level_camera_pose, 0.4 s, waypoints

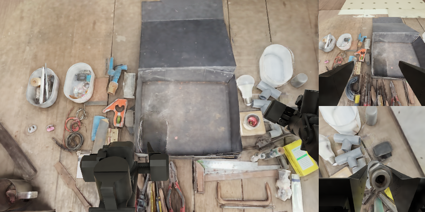R 377 805 197, 20 89 40, 87 3 -49, 28. L -102 617 87, -2 66 75, 100 1 1, 86. Camera 895, -5 96 29, 100 5 0
R594701299520589540587503451028 L475654272498566575600501501086

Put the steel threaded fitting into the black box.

R568685301513592537593501464000
